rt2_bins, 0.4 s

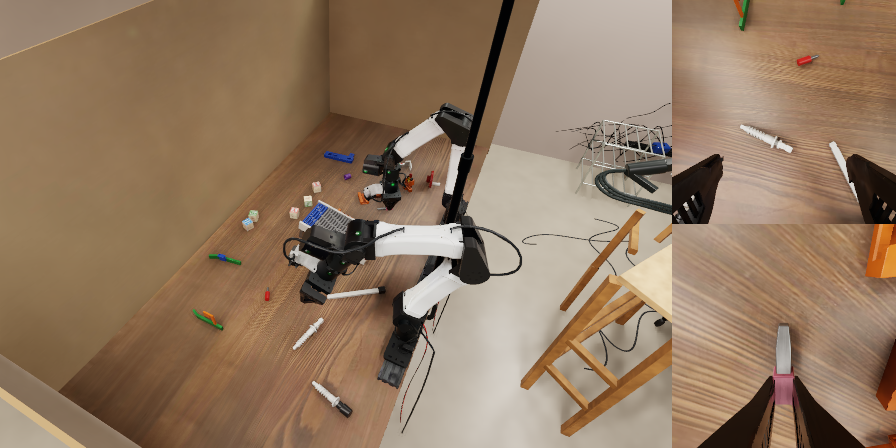R 236 -232 21, -5 -1 -100, 52 -86 -1, 13. L 260 326 202, 49 7 -87, 15 -99 0, 91. Camera -65 832 1046, 31 -62 -72, -90 -44 0

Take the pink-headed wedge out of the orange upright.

0 128 128 124 128 128 128 255 128 128 128 128 128 128 0
